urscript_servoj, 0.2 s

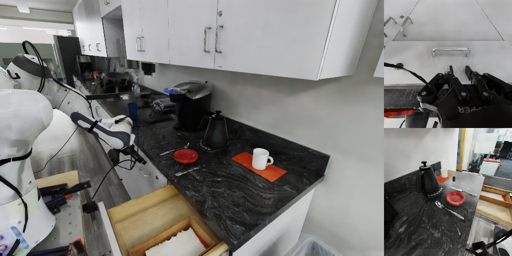R joints 96 78 -57 -111 -65 199 146, 457 395 124, 60 2 -80, -3 100 0, 38. Camera 176 -563 725, 51 78 -37, 84 -54 2
servoj([1.6764, 1.3565, -0.9908, -1.9369, -1.1403, 3.4765, 2.5521])
rq_move(144)

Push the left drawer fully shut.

servoj([1.6233, 1.3525, -0.9703, -1.8749, -1.1572, 3.4397, 2.5370])
rq_move(145)
